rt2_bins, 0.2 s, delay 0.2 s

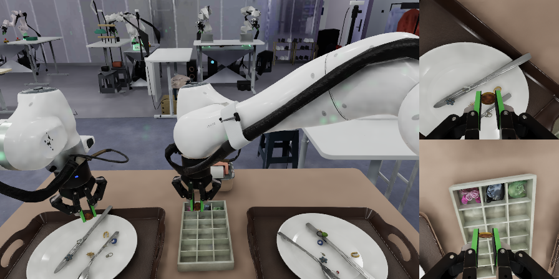R 505 41 70, 0 1 -100, -11 -99 -1, 23. L 452 329 87, 7 -2 -100, 64 -76 6, 23. Camera -99 -4 572, 90 1 -44, 1 -100 -1

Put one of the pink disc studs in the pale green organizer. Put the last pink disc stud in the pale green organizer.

0 128 128 120 128 129 134 255 128 128 128 128 128 128 255
